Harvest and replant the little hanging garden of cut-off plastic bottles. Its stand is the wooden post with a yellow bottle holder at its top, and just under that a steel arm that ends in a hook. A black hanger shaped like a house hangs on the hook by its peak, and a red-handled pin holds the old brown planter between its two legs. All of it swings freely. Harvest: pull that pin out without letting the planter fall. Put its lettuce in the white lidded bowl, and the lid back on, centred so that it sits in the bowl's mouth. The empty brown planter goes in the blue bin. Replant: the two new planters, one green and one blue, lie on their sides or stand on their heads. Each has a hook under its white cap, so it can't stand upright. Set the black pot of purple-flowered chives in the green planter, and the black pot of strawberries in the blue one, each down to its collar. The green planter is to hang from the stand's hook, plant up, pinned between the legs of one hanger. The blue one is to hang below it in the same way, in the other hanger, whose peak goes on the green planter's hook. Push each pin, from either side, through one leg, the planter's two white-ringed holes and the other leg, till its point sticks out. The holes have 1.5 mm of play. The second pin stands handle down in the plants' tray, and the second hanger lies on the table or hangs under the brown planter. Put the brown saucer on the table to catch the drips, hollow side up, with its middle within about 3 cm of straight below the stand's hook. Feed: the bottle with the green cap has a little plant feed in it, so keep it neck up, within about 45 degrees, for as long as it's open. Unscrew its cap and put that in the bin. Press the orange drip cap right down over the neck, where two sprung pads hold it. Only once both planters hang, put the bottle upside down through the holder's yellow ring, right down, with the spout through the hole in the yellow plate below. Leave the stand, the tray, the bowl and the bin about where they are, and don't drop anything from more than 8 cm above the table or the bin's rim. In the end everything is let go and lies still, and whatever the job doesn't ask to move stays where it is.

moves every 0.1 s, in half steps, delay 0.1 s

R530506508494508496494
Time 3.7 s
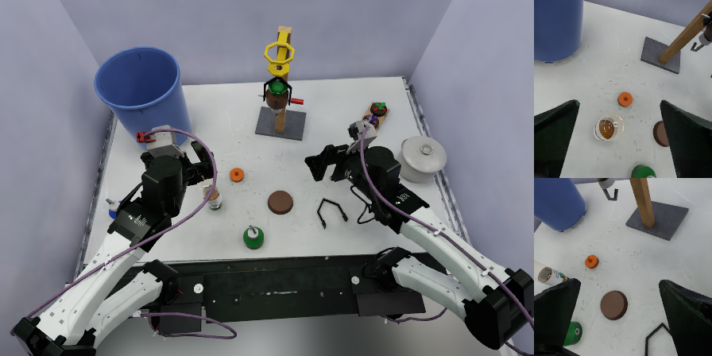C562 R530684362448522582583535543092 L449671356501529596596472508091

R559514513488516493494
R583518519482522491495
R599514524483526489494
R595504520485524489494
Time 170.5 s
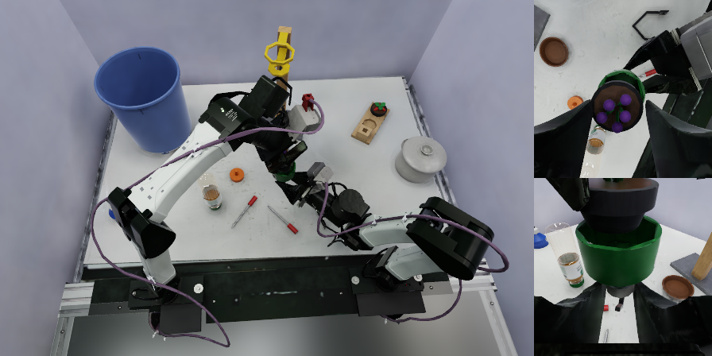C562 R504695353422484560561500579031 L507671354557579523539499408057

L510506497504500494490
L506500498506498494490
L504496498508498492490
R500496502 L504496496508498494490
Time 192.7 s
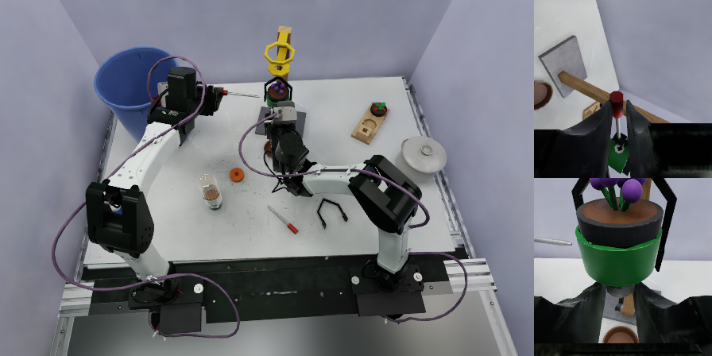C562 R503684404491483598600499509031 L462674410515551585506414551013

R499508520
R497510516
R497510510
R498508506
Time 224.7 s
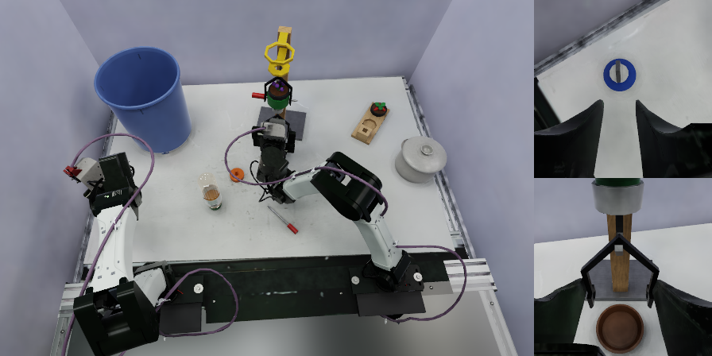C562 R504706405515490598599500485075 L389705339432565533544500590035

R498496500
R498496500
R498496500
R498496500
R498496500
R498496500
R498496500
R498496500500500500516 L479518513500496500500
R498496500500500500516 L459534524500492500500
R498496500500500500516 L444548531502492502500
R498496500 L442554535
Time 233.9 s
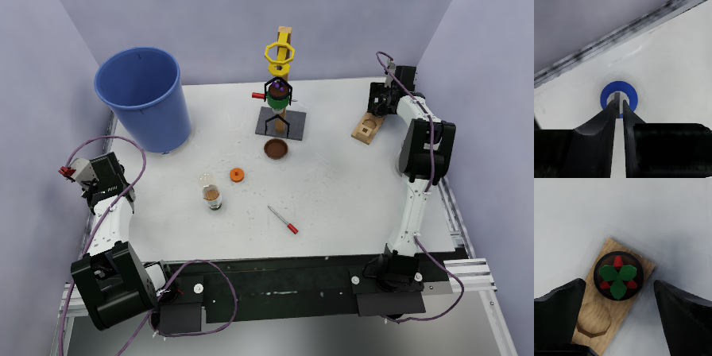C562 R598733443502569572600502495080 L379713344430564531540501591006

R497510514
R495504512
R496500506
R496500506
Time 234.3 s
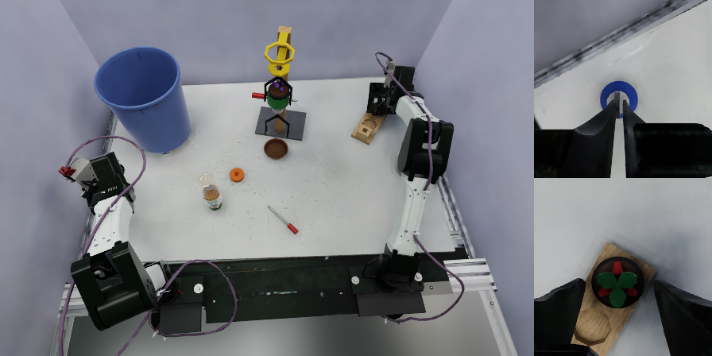C562 R598734444502569572600502495080 L379713344430564531540500591006

R496500506
R496500506
R496500506
R496502504
R494502502
R494502500
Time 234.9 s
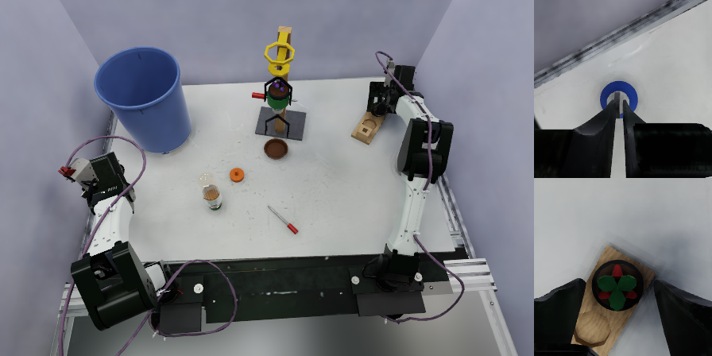C562 R599734445503568573600502495080 L379713344430564531540500591006

R494502500
R494502498
R496502498
R496502498
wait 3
R500502498498500500460 L500486502
R500502498498500500460 L500474504504500500495
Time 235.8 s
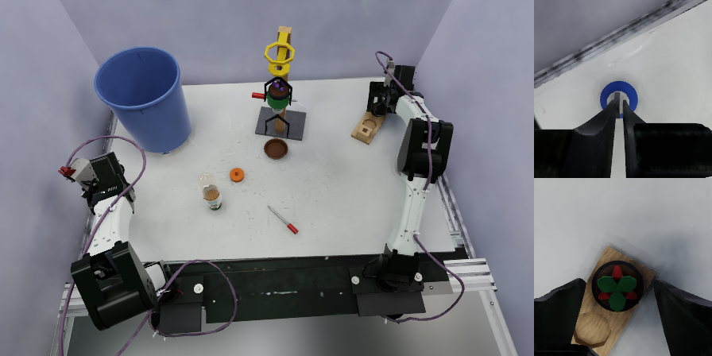C562 R599734445503568573600502495074 L379713344430564531540500591006

R500502498500500500460 L498466504
R500500500500500500460 L498458506
R500500500500500500460 L496454506506500502495
R500500500500500500460 L496456508506500504495
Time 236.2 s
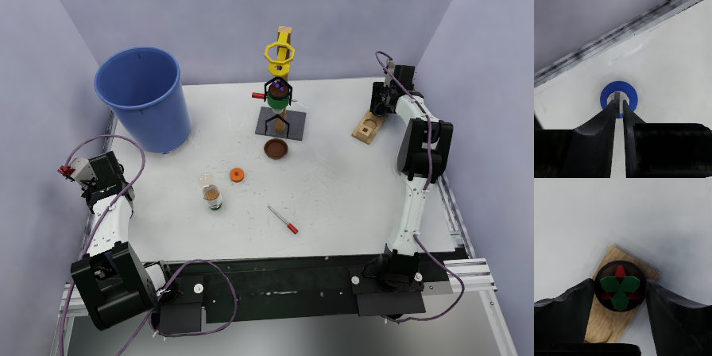C562 R598734445502569573600502495057 L380713344431566530541501591006

L498456504506500504495
L498456500504498502495
R500500500 L498452500502498502495
L498452502
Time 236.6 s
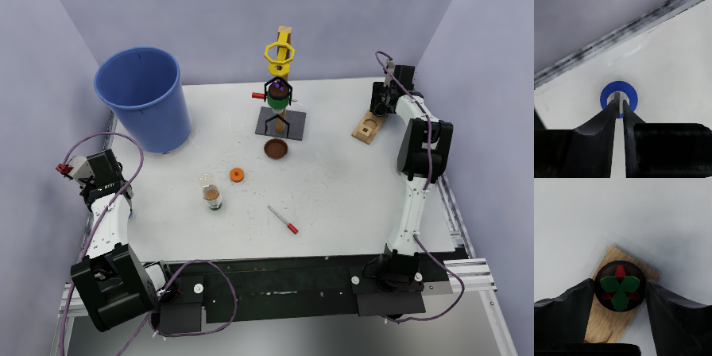C562 R598734445502569573600502495057 L380710344431566530541501591006

L498458502
L498468500
L498470500
L496470502506498504495
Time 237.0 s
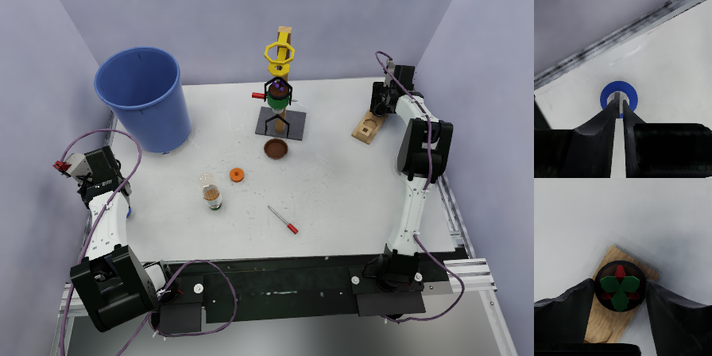C562 R598734445502569573600502495057 L380709344431567530541502591006

L496470504506500504495
L496468504506498504495
L496472504506498504495
L496480502
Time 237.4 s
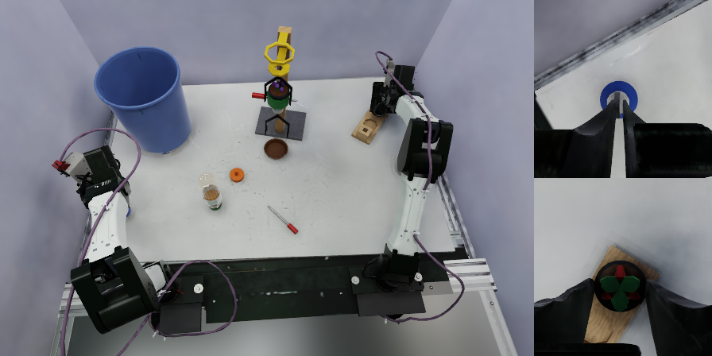C562 R598734445502569573600502495057 L380706344431566530541501591006

L498494498
hold
hold
hold
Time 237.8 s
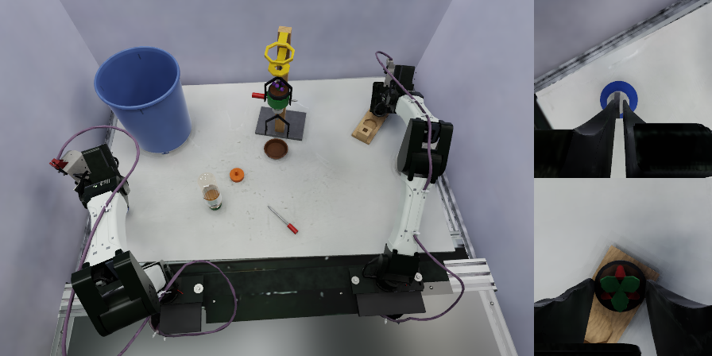C562 R598734445502569573600502495057 L380705344431565531541500591006

hold
hold
hold
hold
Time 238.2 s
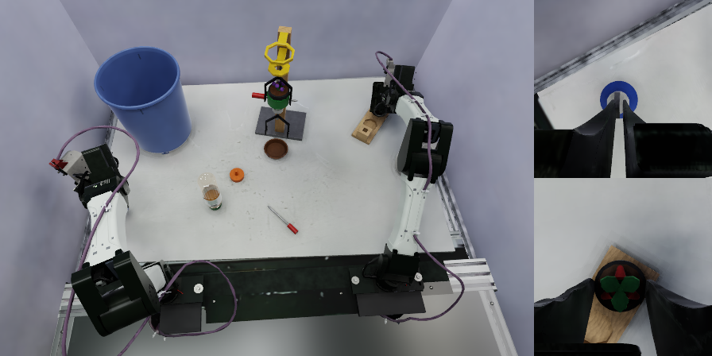C562 R598734445502569573600502495057 L379705344430565531540500592006

hold
R502464506504500500490
R501428512510500499490
R501412510510500499490
R501406510510500499490
R502410504508500498490
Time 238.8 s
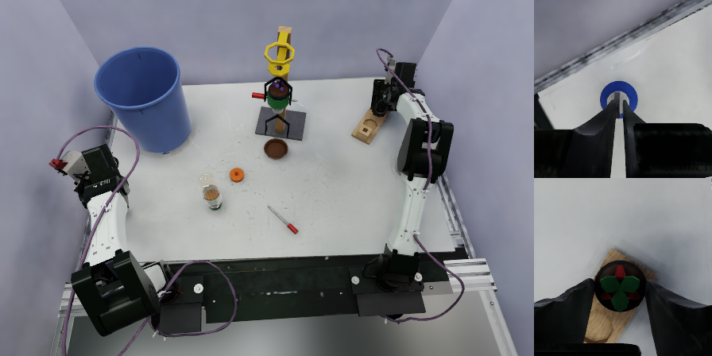C562 R599731446502568573600502495057 L379705344430565530540501592006

R500410502508500498490
R489412489508502498490
R477412479508504500490
R458404464508506500490
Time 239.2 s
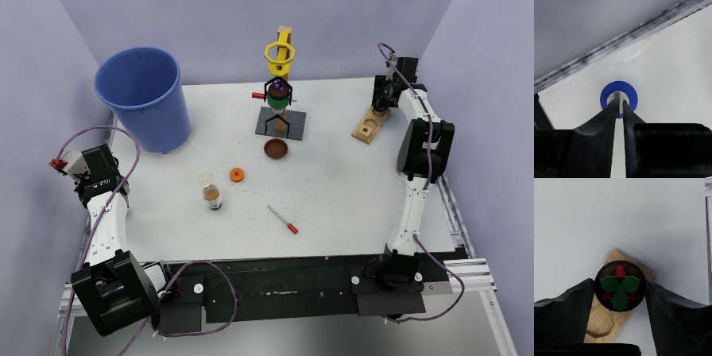C562 R598727446502569572600502495057 L379705344430565530540501592006

R445402449508508500490
R441408441508510500490
R440420436508512498490
R444430437506514498490
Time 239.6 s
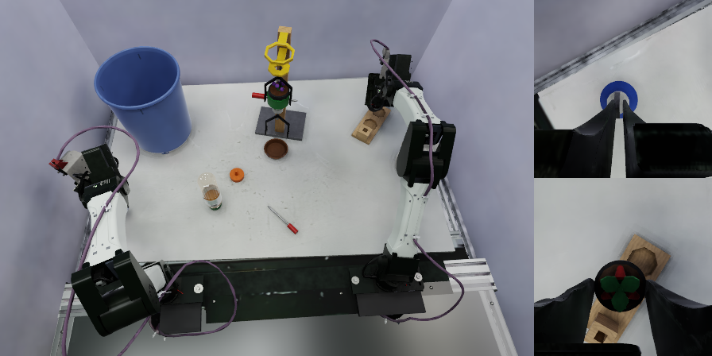C562 R588719439502569572600503494057 L379705344430565530540501592006

R446438437506516498490
R468444458508514498490
R469450454508514500490
R467456448508516500490
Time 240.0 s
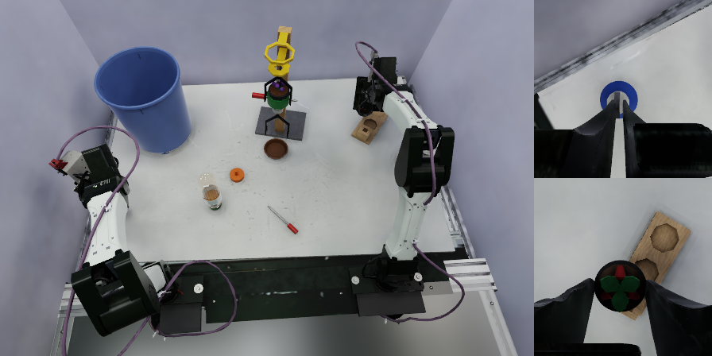C562 R577715431504570571600502492057 L379705344430565530540500592006

R458460433506516500490
R469456452508514498490
R460454456510512499490
R461462450510514499490
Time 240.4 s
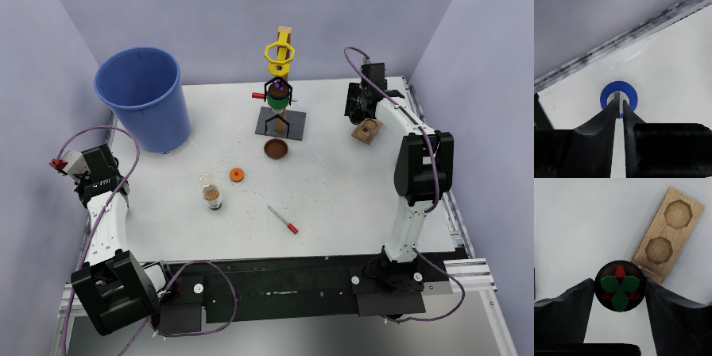C562 R569714423507571570599502488057 L379705344430565530540501592006

R460476434506516498490
R473474448508516498490
R465470452510514501490
R465474450510516501490
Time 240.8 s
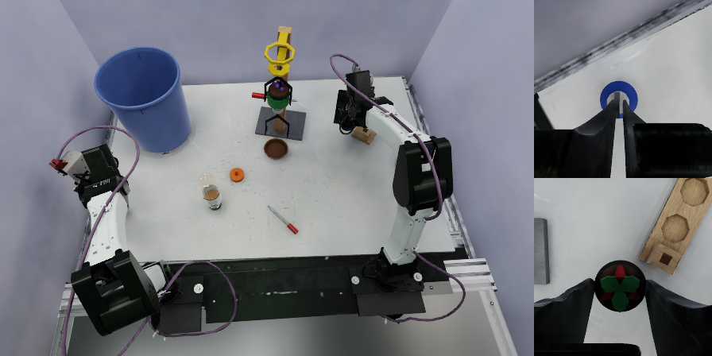C562 R559714414509572569599502486057 L379705344430565530540500592006

R460482438508518498490
R475478452508516498490
R469482450508514498490
R471486446508516498490
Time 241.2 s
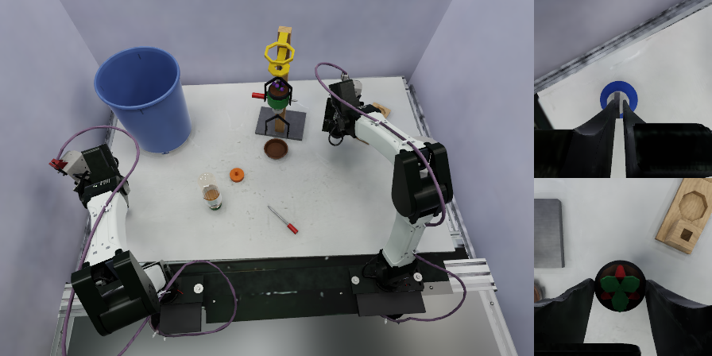C562 R552714407510571569599502483057 L379705344430564530540500592006

R468494434506518498490
R477490449508516498490
R471492448508514498490
R475496446508516498490
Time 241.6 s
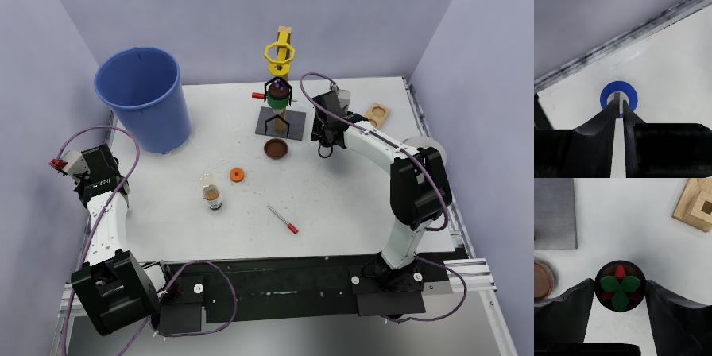C562 R543716399512571569598502481057 L379705344430564530540500592006

R472502438506518498490
R483498449506516498490
R479500447506516498490
R481504445506518498490
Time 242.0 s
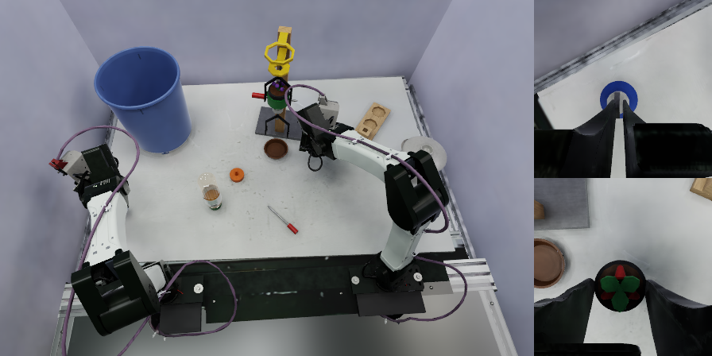C562 R535719391513571569598502479057 L379705344430564530540500592006

R476510438506518496490
R485504449506514496490
R483510449506514496490
R487520449504518494490
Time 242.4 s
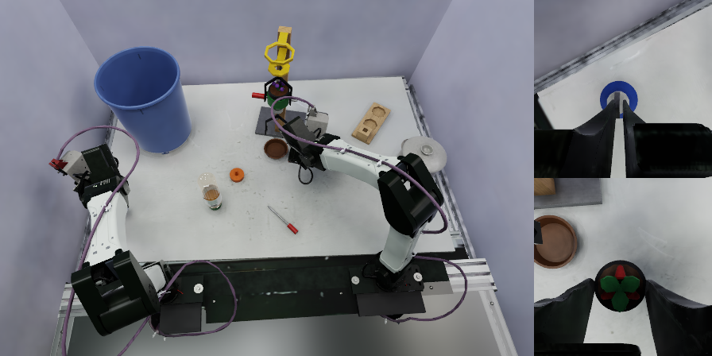C562 R526721384514571569597504477057 L379705344430564530540500592006

R487526445504518492490
R491526451502516492490
R500538460501514490490
R514540471501514490490
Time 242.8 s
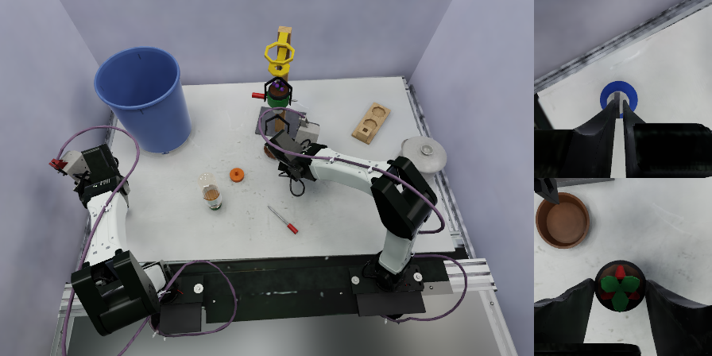C562 R519723377514570570596506474057 L379705344430564530540500592006

R521542479501514488490
R519538479501510488490
R517530483503508488490
R521526487503508490490
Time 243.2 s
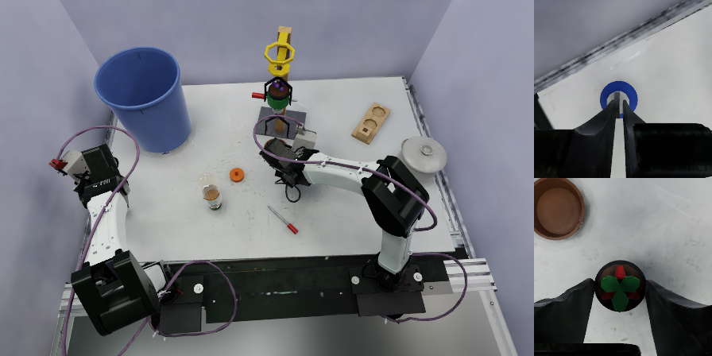C562 R517729373517571568595505470057 L379705344430565530540500592006

R524524493505508490490
R526526498505508490490
R526526500505506490490
R524526499505506490490
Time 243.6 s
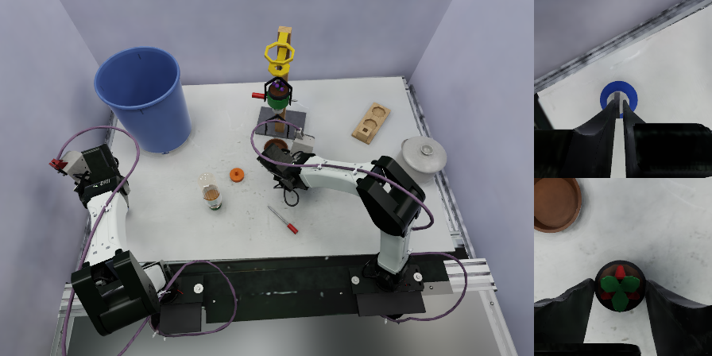C562 R517732372518571568595505470057 L379705344430565530540500592006

R524518499505504490490
R524512499505504490490
R526506502505504490490
R526504500505504490490
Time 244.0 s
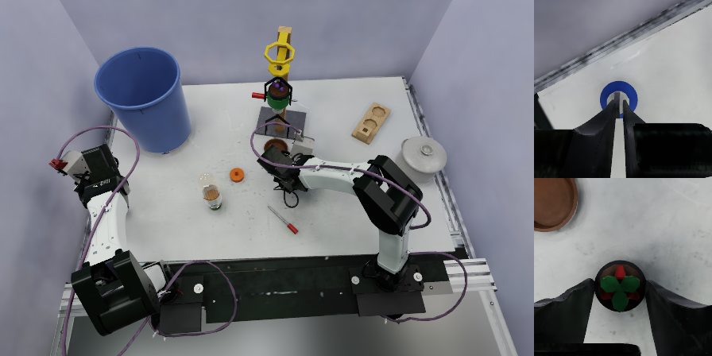C562 R517734372518571568595505469057 L379705344430565530540500592006

R526506500505504490490
R522504497503504490490
R514500501502502494490
R506496502
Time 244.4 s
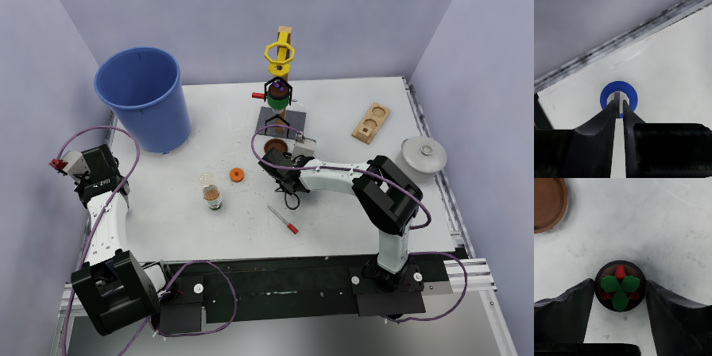C562 R519735372522569569595502468057 L379705344430565530540500592006

R504498500
hold
hold
hold
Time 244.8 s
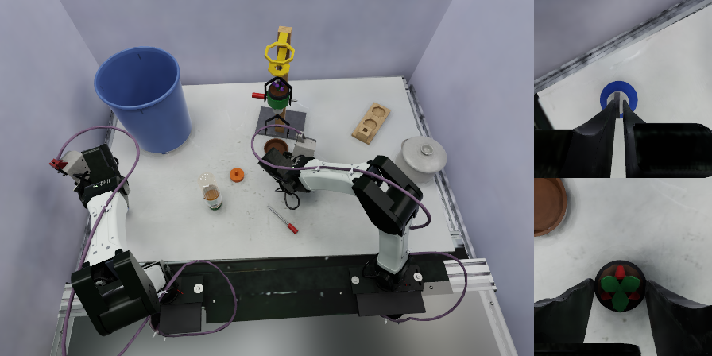C562 R520734372522569569595502468057 L379705344430565530540500592006

R502500498498500500521
R502500498498500500521
R500500498500500500521
hold
